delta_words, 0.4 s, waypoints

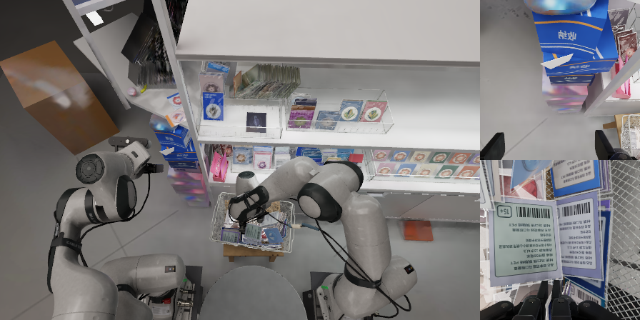R 3 1305 340, -4 90 -44, -12 -44 -89, 9. L -343 844 451, 2 88 48, 100 1 -6, 89. Camera 1379, -1 87 49, 100 1 0

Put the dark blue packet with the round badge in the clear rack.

R right 6 up 6 away 3 tipaway 1 cw 1 tipleft 1 close 9 L open 1
